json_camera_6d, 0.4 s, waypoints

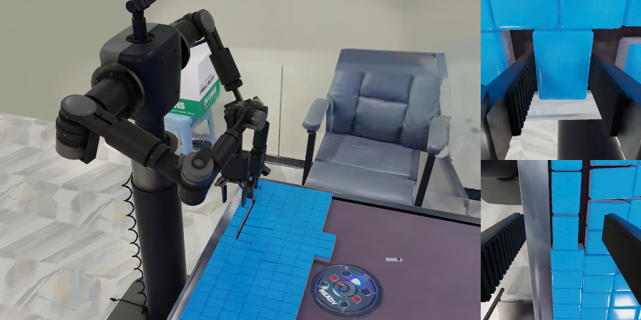R -20 138 1871, -1 83 56, 95 18 -25, 58. L 42 116 2077, -11 80 58, -32 53 -79, 36. Camera 1293, 0 -83 -56
{"right": {"position": [-0.020, 0.138, 1.871], "rotation": [0.307, -0.534, 0.788, 0.952, 0.182, -0.248], "gripper": 0.058}, "left": {"position": [0.042, 0.116, 2.077], "rotation": [0.942, 0.271, -0.197, -0.316, 0.528, -0.788], "gripper": 0.036}}

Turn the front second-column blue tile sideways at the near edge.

{"right": {"position": [-0.018, 0.138, 1.874], "rotation": [0.304, -0.539, 0.785, 0.953, 0.176, -0.248], "gripper": 0.060}, "left": {"position": [0.041, 0.100, 2.063], "rotation": [0.945, 0.262, -0.194, -0.310, 0.542, -0.781], "gripper": 0.026}}
